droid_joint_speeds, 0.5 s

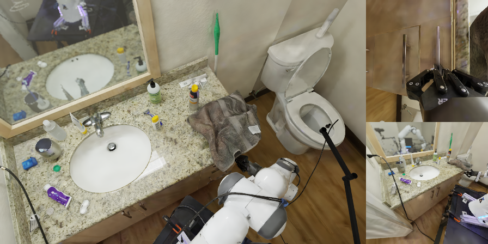R joints -94 56 -12 -99 82 94 -61, 588 94 -82, 9 95 -29, 14 28 95, 13. Camera 99 64 1143, 37 27 -89, 59 -81 -1

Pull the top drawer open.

[0.17, -0.28, -0.33, -0.28, -0.36, 0.26, 0.25, 1.00]
